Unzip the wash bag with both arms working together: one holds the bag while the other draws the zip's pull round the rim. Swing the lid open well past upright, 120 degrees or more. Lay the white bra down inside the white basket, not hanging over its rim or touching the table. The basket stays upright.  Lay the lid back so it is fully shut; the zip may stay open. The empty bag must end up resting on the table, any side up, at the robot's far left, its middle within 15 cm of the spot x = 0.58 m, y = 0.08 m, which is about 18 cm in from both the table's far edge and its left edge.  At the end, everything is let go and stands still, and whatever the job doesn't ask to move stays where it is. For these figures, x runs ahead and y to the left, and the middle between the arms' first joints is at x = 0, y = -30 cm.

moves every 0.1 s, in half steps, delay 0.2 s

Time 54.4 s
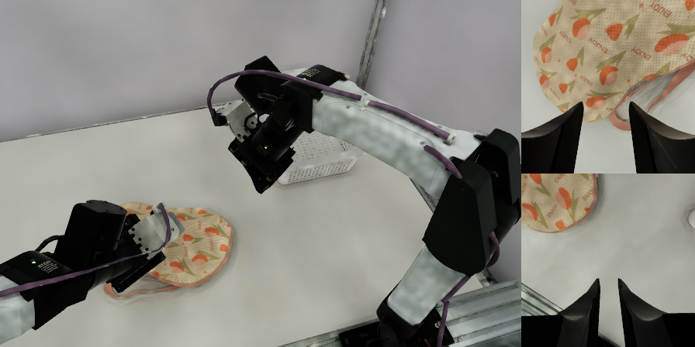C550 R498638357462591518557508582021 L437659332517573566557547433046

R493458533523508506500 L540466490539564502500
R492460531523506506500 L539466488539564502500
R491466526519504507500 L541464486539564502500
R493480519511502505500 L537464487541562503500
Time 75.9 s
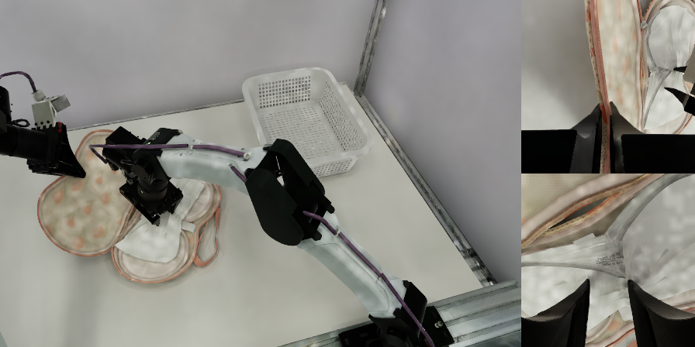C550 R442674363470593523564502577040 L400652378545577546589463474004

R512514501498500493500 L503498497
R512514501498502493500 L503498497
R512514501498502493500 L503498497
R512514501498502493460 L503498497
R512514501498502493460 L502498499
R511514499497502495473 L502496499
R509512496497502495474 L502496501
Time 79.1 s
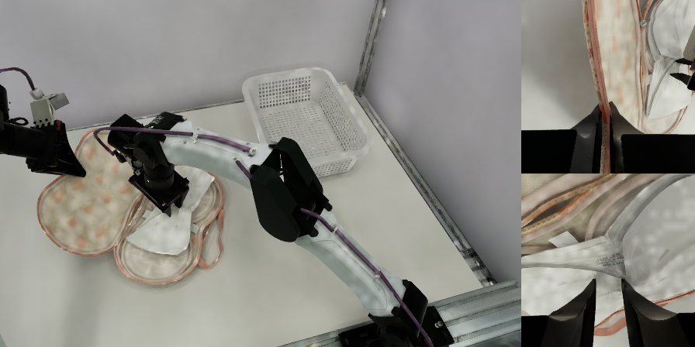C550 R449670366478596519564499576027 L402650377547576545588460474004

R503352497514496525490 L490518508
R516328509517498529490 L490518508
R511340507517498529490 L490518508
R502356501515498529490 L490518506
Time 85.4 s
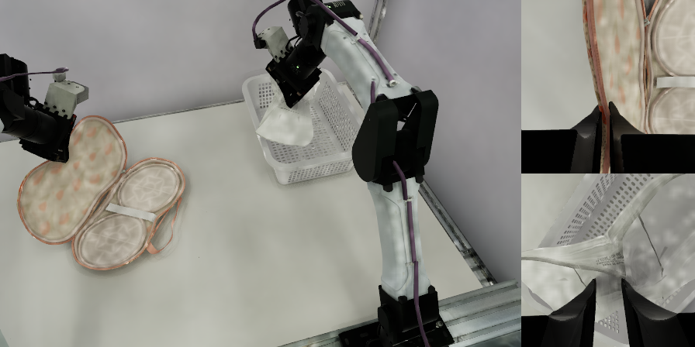C550 R517637419466586537561490579027 L392644383503583555591521464004

R526562551507474498490 L435448540530496548497
R512546539506476500490 L445450535528496541497
R509558534502476499490 L442446538530496543497
R507566529501474498490 L438448539529494545497
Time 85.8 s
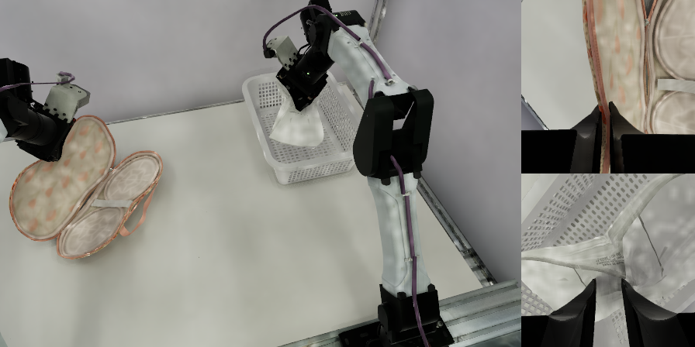C550 R523646426465587534553488584027 L386644385492580559586535464004

R503574526499476498490 L431452539532494548497
R504584522497478497490 L427454540531494552497
R503582518494484498490 L424458542531494552497
R504574516494486500490 L425460540529494554497
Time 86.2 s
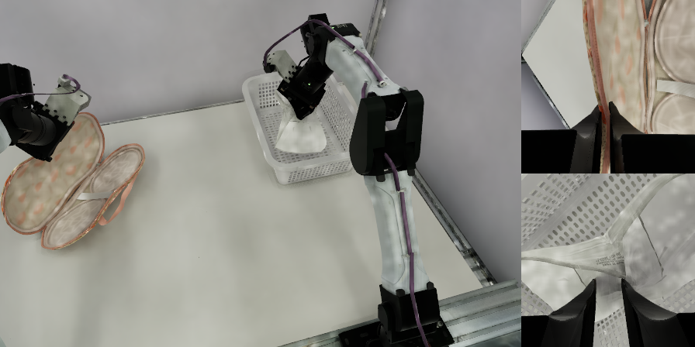C550 R523656429464589528543489589027 L381644388482574565580550466004

R503552511496492501490 L439460533526494542497
R503546511497494503490 L440462529526492540497
R504538509497494503490 L441466527525492538497
R503536511 L443466528525490536497
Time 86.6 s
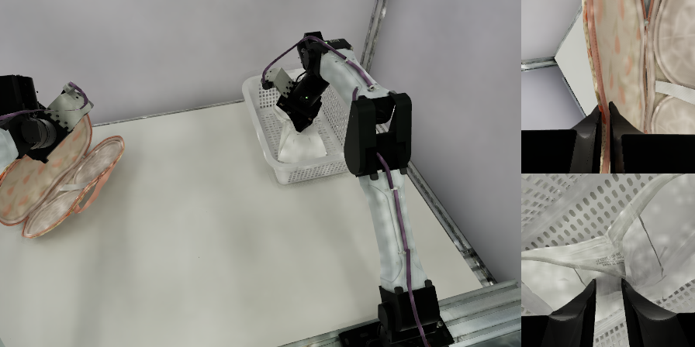C550 R524667429465591522538492592027 L376644392471565571568565468004

R504542507495496503490 L450464524522490527497
R505540505 L457462519519490520497
R505532505 L462464517519490515497
R503524505 L467470514516490511497
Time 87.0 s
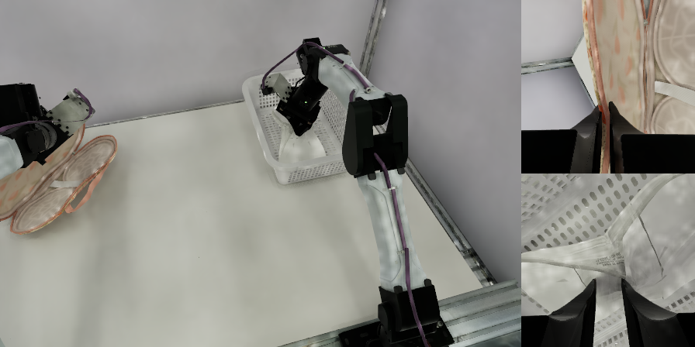C550 R523672430465591520536493593027 L372644394465558574560574470004

R503526505497498503490 L468474512514488510497
R504532499495498503490 L468474510514488508497
R505536497493500502490 L470476511512490508497
R505530497495500503490 L477482508511492505497
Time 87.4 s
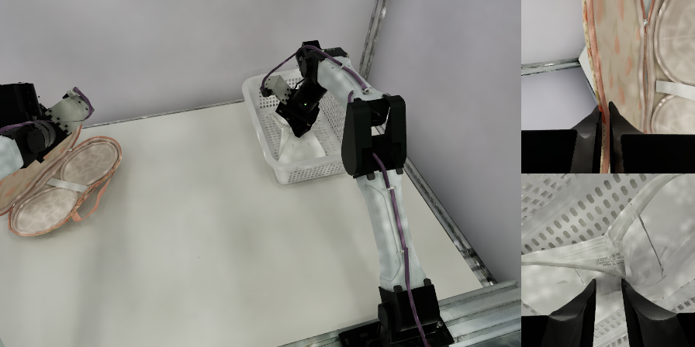C550 R523674431465591521536493593027 L371643394463555575558576472004

R505524497 L488488507508496502497
R505522497 L498490508506498502497
R505522495495500503490 L504490507
R505518495495500503490 L505492505
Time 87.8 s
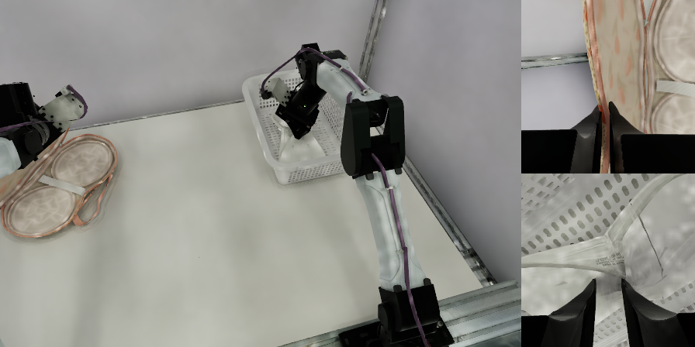C550 R523675431465591520536493593027 L367641395459552575557579477004

R505518495495500503490 L507494504
R505518495495500503490 L507494504
R505518495 L507496504
R504514495 L507496504
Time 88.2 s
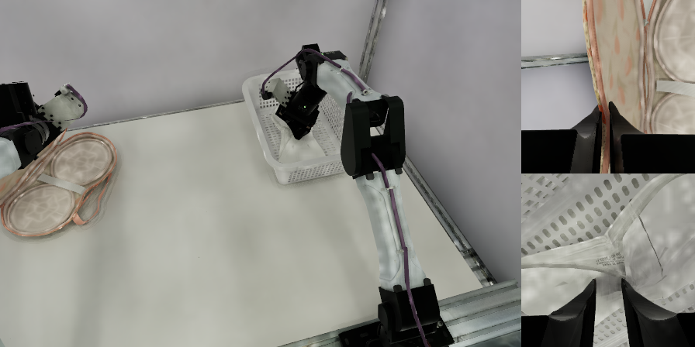C550 R523676431464591520536493593027 L367641395458551575557579478004

R501508496 L505496504
R499508496 L504496501
R499508496 L502496501
R499506496 L502496501
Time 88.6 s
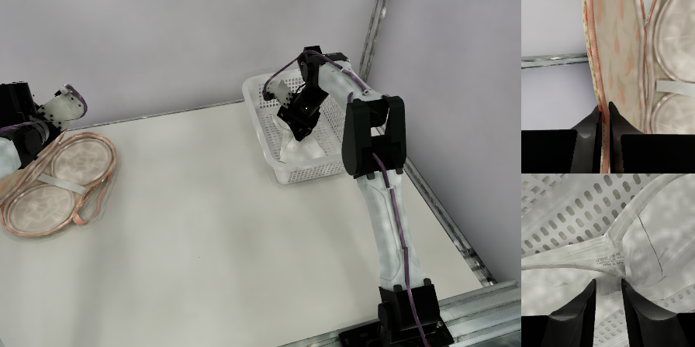C550 R524677431464591519536494593027 L367641395458551575557579478004

R499506496 L502496501
R501504496 L502496501
R501504496 L500496500
R501504496 L500496500
R501504496 L502496501
R501504496 L502496501
R501502496 L502496501
L500496500
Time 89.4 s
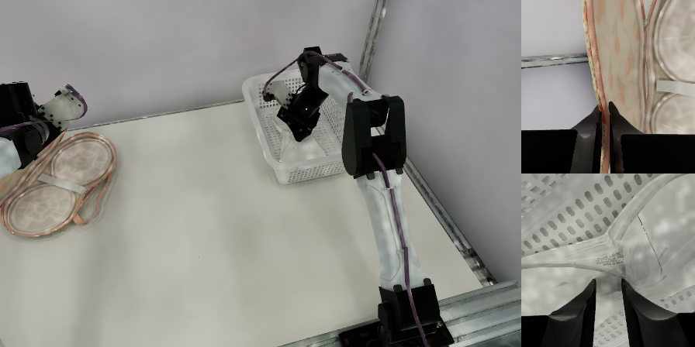C550 R524677431464591519536494593027 L367641395458551575557579478004

L500496500
L502496501
L500496500
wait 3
R501502498498500499514 L500496500501500498540
L500496500501500498540
L500496500500500500536
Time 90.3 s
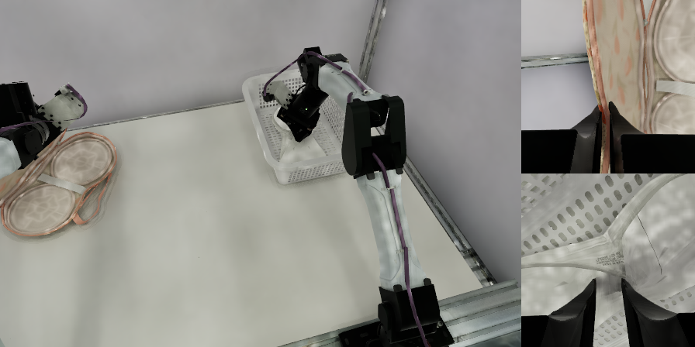C550 R524678431463591519535494593027 L367641395458551575557579478007

R500498500500500500492 L500500500499502502505
R498498501501500498491
R499498502501500498493
R501498504
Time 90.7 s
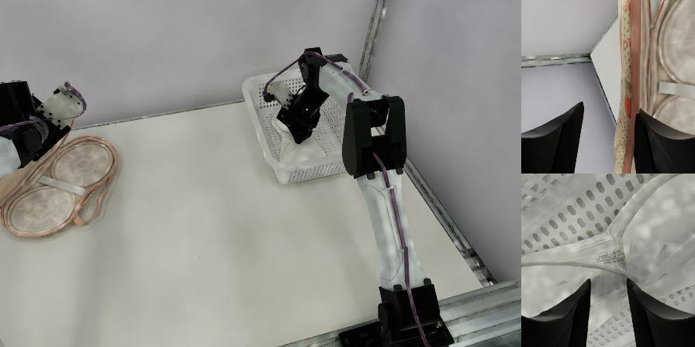C550 R524678431463591518535496593035 L367640396458550576558579480045

R498498506 L501504498
R501498504 L501504498
L501504496
L501504496
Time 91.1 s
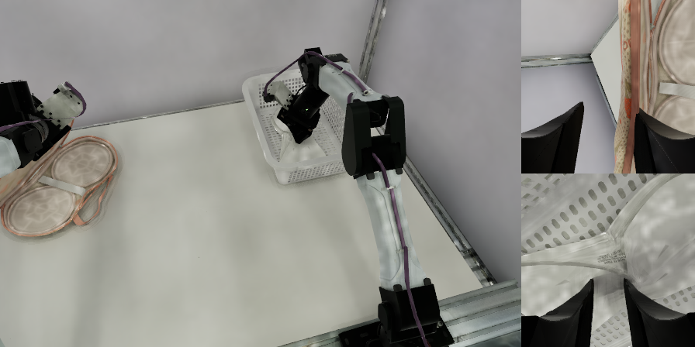C550 R524678430463591518535496593032 L367640396458550576557579480045

R506484500 L515516492
R513470497 L528530487
R519450493 L540542482
R519430491504502499500 L550542483
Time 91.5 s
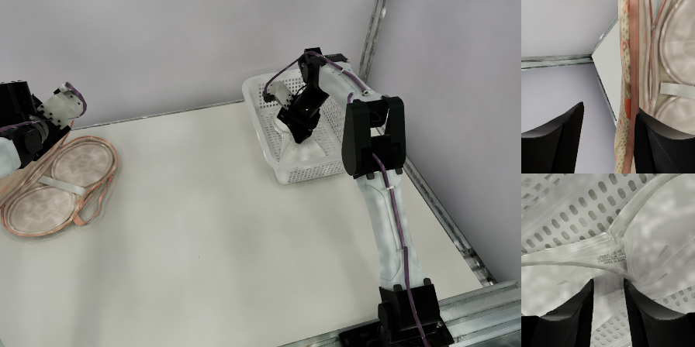C550 R524678430463591518535496593032 L367641396458550576557580479045

R520402489508504502500 L544534483
R519372493515506504500 L534528482504494499500
R516350496519506505500 L526522482506492500500
R510358503523504508500 L512510487506490500500
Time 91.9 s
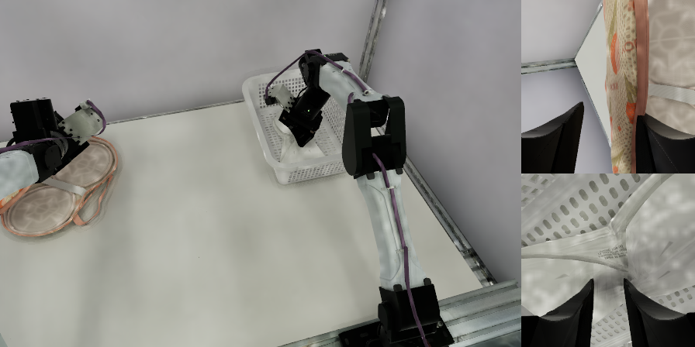C550 R526678427466593512536501593032 L376650393461553576556579474045

R509356496523506508500 L512512487506490500500
R509358488521508508500 L514516487506492500500
R513352477518510509500 L519528482504492499500
R512370478516508509500 L517526484504492499500
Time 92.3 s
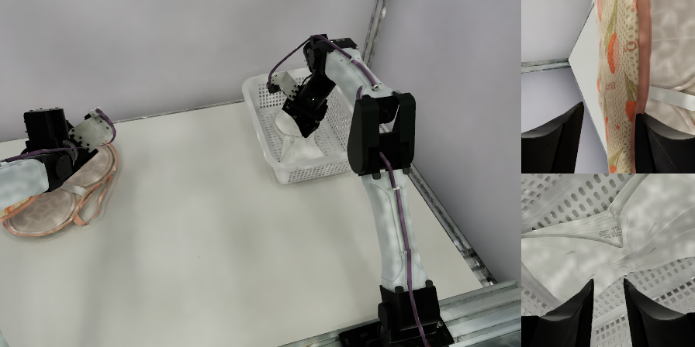C550 R528666425466593516537497593032 L379653392461552576556579475045

R514370473514510508500 L514524485504492499500
R513374466514510508500 L512526487504492499500
R514368458512510508500 L513534483502492499500
R513376466515510506500 L511532484502492499500
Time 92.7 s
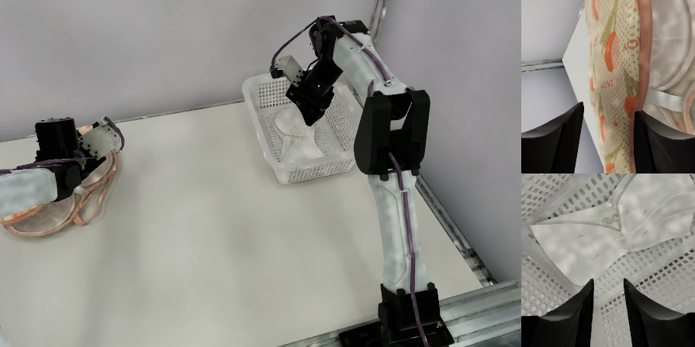C550 R529654422465592520539495592032 L382657390461551576556579476045

R510396478515508506500 L509538482501492498500
R506418491515506506500 L508542477501492498500
R504434499515506506500 L508546471500492500500
R504438501515504506500 L507546467498492499500
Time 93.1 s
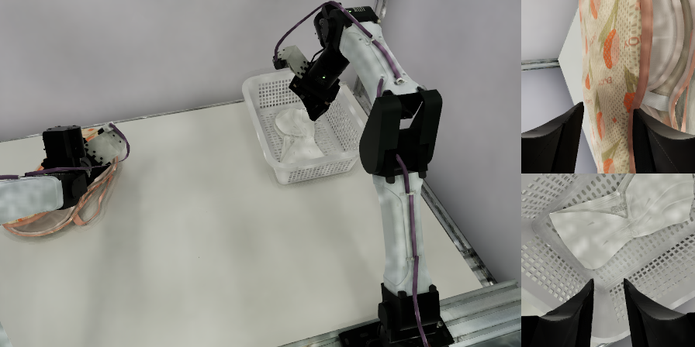C550 R530645418466592521541495591032 L384660389461550577556580477045

R503440503517504507500 L510538470500492500500
R503440503517504507500 L514528473501492498500
R503442505517504507500 L521522477502492499500
R501452504513502506500 L527516478502494499500
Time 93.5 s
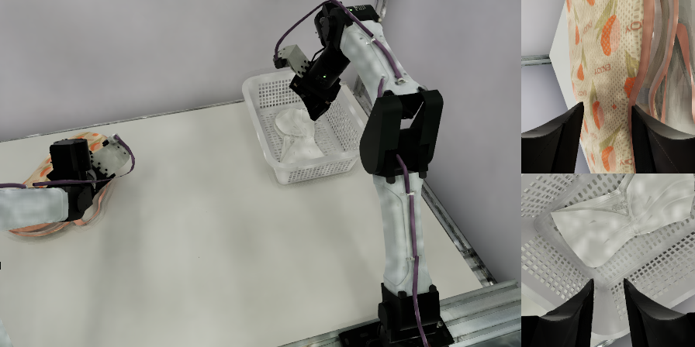C550 R530645417466592520542495591032 L386665385461551577556579476045

R498476506507500504500 L535500478502494501500
R494500507 L540486476502492501500
R494510507 L543458472502492499500
R495512505 L544438468501490498500
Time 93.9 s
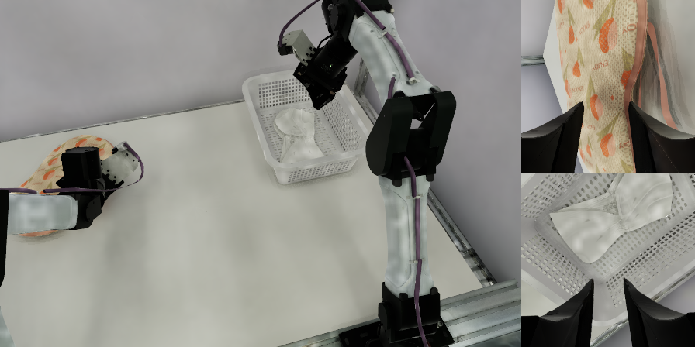C550 R531636417465589528544489589032 L391668383461551577556579475045

R495512505 L537436462496490499500
R497516503 L520460466494488500500
R497516503 L514470473491488502500
R499514504 L508476477491488502500
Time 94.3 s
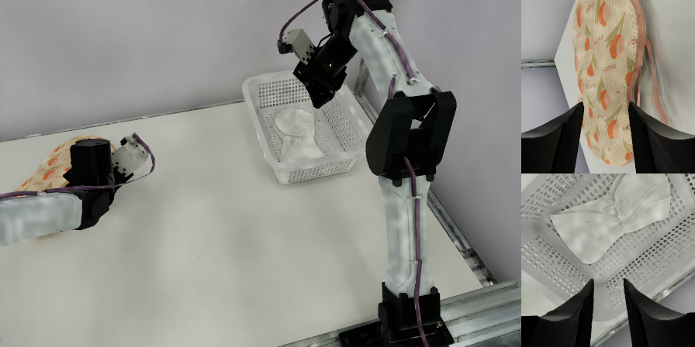C550 R531635417464589528543489589032 L400658381462547580556580479045

R499512504 L508470479492490500500
R499506502 L509464482496492501500
L506462485496492499500
L504470486496490501500
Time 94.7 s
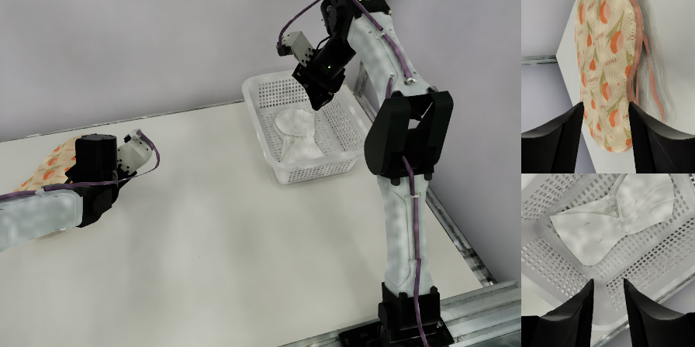C550 R530637418464589527543491590032 L403654379461549578556580477045

L504478486496492501500
L504482486496492501500
L502482486496492501500
L501478488498492501500
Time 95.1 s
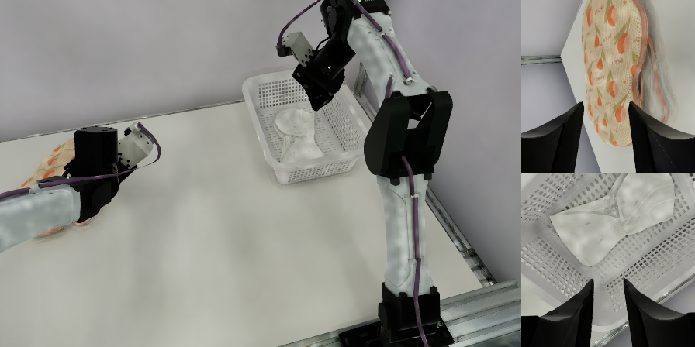C550 R530637418464589527543491590032 L404650378461549578556580478045

L501480490498492501500
L498484491498492501500
L496488493498492499500
L494490492498492499500
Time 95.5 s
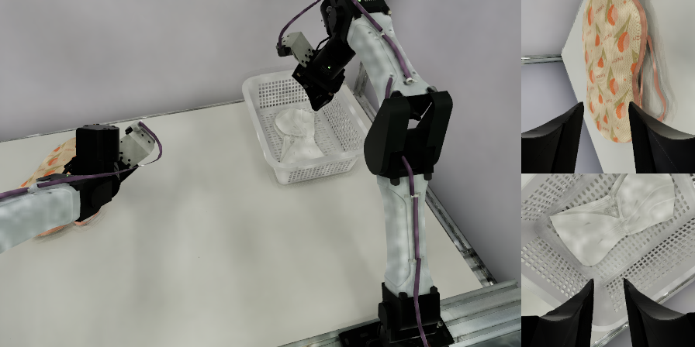C550 R530637418464589527543491590032 L405648378461550577556580477045

L494492492498492499500
L493490494500492500500
L495490495500494500500
L497494495
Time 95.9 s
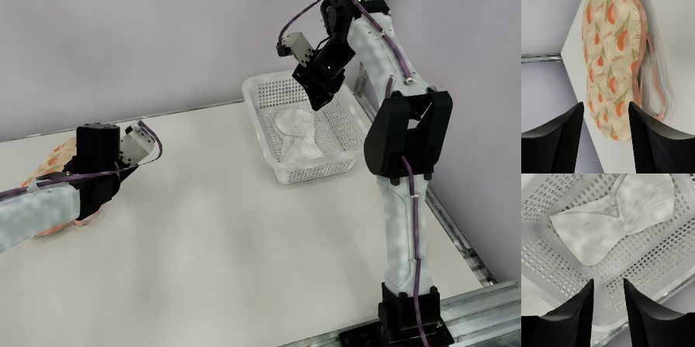C550 R530637418464589527543491590032 L405648377460550577556579477045

L499498498
hold
hold
hold
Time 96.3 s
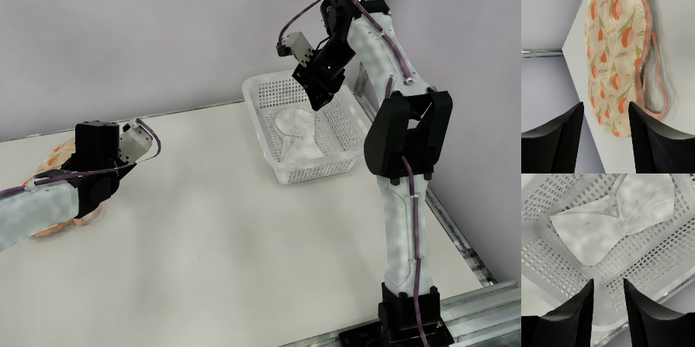C550 R530637418464589527543491590032 L405646377458550576557579479045

hold
hold
hold
hold
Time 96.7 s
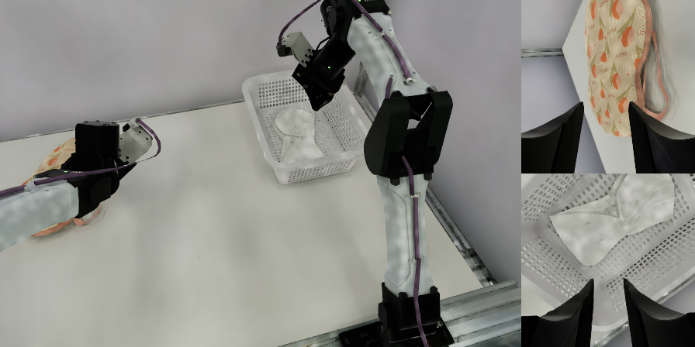C550 R530637418464589527543491590032 L404646377458550576557579479045

hold
hold
hold
hold
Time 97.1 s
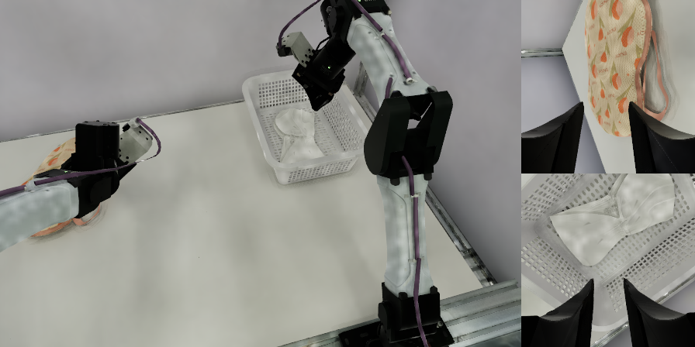C550 R530637418464589527543491590032 L404646377458550576557579479045

hold
hold
hold
hold
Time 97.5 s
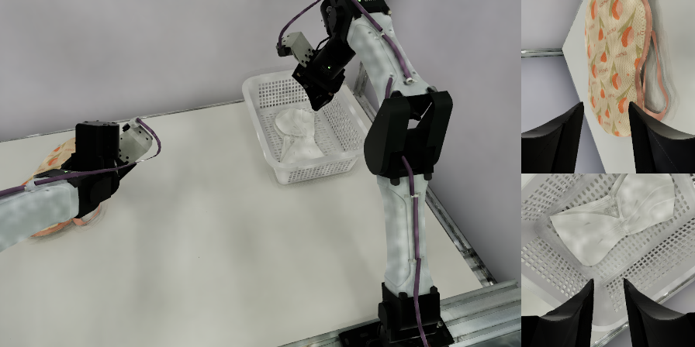C550 R530637418464589527543491590032 L404646377458550576557579479045

done
